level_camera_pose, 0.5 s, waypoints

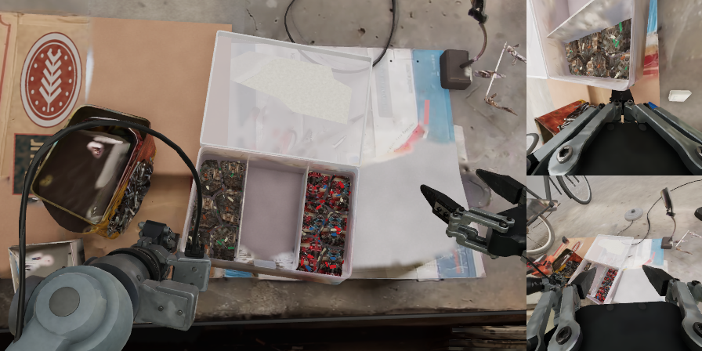R 261 623 215, -42 59 69, 91 26 33, 83. L -60 836 196, 23 85 47, -12 51 -85, 0. Camera 849, 7 94 33, 100 -8 0
R565656304458559569591526533083 L485709299523585547488551415000

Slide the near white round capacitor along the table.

R565656304458559569591526533082 L485709295521587545487548413000
